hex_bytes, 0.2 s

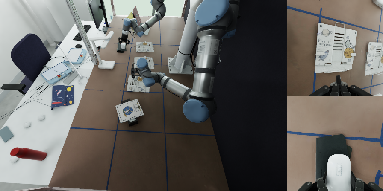R -269 968 1414, -27 96 0, 96 27 4, 60. L 4 858 746, 5 93 36, -5 -36 93, 0. Camera 1008, 0 84 55, 100 0 0

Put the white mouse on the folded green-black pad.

7FE7FE7FC800800800C85800800800800800800FFF
